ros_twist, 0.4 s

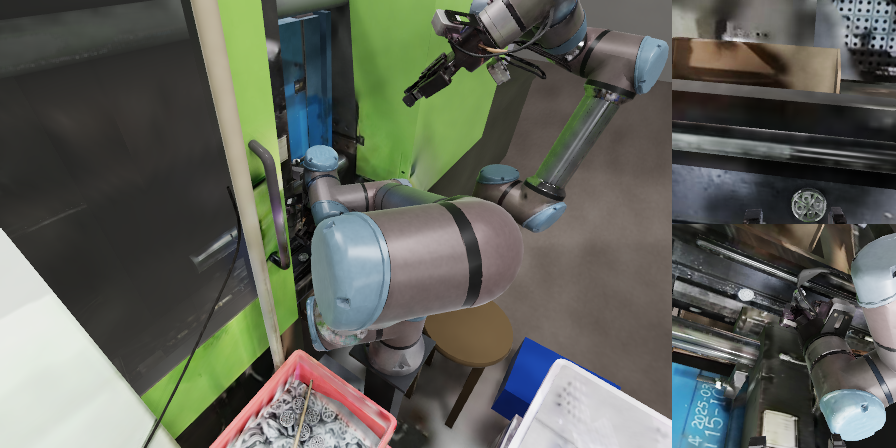R 146 103 519, 65 28 -71, -40 92 0, 38. L 335 223 96, 23 -9 -97, -6 99 -10, 39. Camera -177 767 780, 47 -60 -64, -79 -62 0

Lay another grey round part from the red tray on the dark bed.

right_twist: {linear: {x: 0.000, y: 0.000, z: 0.000}, angular: {x: 0.00, y: 0.00, z: 0.00}}
right_gripper: {position: 0.038}
left_twist: {linear: {x: -0.250, y: 0.030, z: 0.060}, angular: {x: -0.60, y: 0.30, z: 0.01}}
left_gripper: {position: 0.039}
